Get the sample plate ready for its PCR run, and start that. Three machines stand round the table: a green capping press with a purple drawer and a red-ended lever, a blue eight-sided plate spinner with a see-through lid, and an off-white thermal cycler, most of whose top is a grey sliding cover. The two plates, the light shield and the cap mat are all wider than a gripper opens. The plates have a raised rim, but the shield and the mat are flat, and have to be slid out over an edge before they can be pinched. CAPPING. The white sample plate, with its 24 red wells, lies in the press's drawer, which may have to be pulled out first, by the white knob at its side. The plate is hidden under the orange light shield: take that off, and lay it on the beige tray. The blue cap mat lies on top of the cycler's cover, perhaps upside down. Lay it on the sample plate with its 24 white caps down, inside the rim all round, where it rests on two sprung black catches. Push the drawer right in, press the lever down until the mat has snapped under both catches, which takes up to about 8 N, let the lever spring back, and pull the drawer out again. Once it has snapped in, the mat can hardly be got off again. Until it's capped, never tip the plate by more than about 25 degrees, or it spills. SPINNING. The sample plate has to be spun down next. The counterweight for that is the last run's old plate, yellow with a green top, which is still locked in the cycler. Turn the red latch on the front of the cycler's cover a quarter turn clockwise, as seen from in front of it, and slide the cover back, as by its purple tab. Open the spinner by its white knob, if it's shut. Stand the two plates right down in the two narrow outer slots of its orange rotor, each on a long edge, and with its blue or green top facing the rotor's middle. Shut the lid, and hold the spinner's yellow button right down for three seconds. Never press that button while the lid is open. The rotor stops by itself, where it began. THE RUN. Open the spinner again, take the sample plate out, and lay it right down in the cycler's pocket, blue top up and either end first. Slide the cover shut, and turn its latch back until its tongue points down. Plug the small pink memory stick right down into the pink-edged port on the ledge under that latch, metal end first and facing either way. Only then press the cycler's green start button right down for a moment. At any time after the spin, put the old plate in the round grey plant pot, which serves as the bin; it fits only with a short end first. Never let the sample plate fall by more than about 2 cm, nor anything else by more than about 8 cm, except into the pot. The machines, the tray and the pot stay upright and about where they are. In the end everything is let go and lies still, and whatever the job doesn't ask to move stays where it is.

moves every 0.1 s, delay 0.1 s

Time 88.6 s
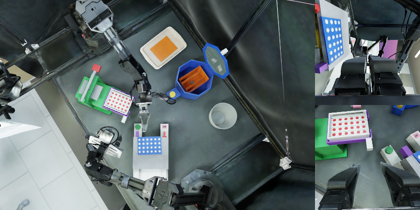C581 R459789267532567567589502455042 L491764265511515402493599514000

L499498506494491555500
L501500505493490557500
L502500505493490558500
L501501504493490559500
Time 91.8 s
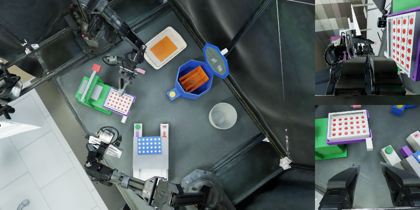C581 R459789267532567567589502455042 L464775305457523413481403483000

L499517506502499505500
L499515504502498504500
L499514504502498504500
L499514504502498504500
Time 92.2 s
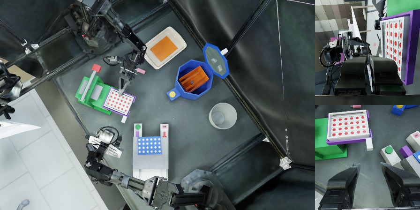C581 R459789267532567567589502455042 L463779305456523413482403483000

L499514504502498504500
L499512504501498504500
L500509503501498504500
L500507503502498504500
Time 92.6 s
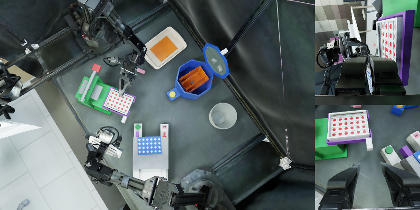C581 R459789267532567567589502455042 L463782305456523413482403483000

L500505504502498504500
L499505504502498504500
L499505504502498504500
L500504503501498504500
L499503502
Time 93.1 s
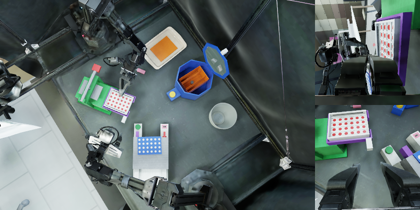C581 R459789267532567567589502455042 L463783306456523413484403482000

hold
hold
hold
hold
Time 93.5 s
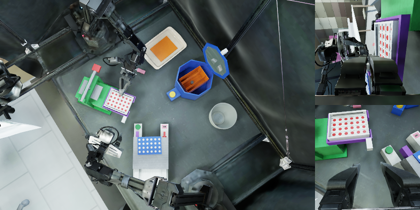C581 R459789267532567567589502455042 L463784306457523413486403482000

hold
R511489492493496501509 L501485499500500499536
R522478484486493503509 L502471498500500499536
R528473479483492504505 L509467491500500498526
R531476480483492504500 L516470484499501497507
R522486485488494503500 L515479485499501497500
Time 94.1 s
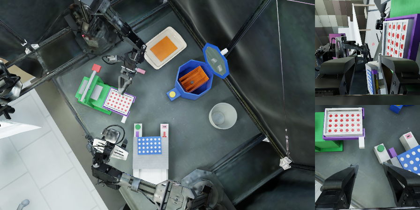C581 R465781261524578559593499463050 L465777305457523413489403480035

R523490484487494503500 L517481480498502497500
R526491480484493502500 L523481475498502497500
R520494486488495502500 L517487480499501497500
R522497485487495502500 L508492488490506478500
